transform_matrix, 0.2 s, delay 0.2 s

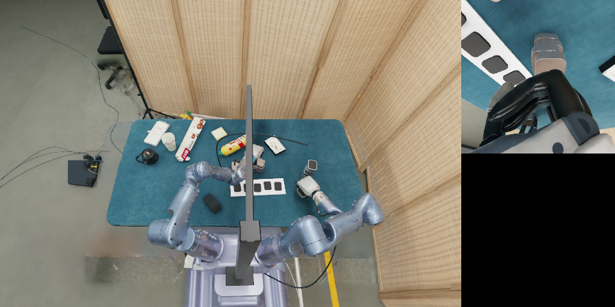R 347 -344 45, -11 17 -98, 85 53 0, 57, tips -25 92 116, -40 139 132, -35 80 77, -48 80 63, -63 77 56. L 493 -101 114, -18 -37 -91, 91 -42 -1, 68, tips 16 87 120, 33 144 134, 34 76 83, 44 79 65, 61 78 58. Camera -173 17 1266, 52 3 -85, 4 -100 -1
right matrix: -0.515 0.850 -0.106 0.347 0.832 0.526 0.174 -0.344 0.204 0.002 -0.979 0.045; gripper: 0.057; thumb: -0.025 0.092 0.116; index: -0.040 0.139 0.132; middle: -0.035 0.080 0.077; ring: -0.048 0.080 0.063; little: -0.063 0.077 0.056
left matrix: 0.384 0.906 -0.179 0.493 0.826 -0.424 -0.371 -0.101 -0.412 -0.005 -0.911 0.114; gripper: 0.068; thumb: 0.016 0.087 0.120; index: 0.033 0.144 0.134; middle: 0.034 0.076 0.083; ring: 0.044 0.079 0.065; little: 0.061 0.078 0.058

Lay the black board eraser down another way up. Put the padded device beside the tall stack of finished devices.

right matrix: -0.409 0.908 -0.089 0.351 0.888 0.419 0.189 -0.367 0.209 -0.001 -0.978 0.033; gripper: 0.039; thumb: -0.025 0.092 0.117
left matrix: 0.384 0.906 -0.179 0.493 0.827 -0.424 -0.370 -0.101 -0.411 -0.006 -0.912 0.114; gripper: 0.065; thumb: 0.017 0.086 0.121; index: 0.032 0.144 0.133
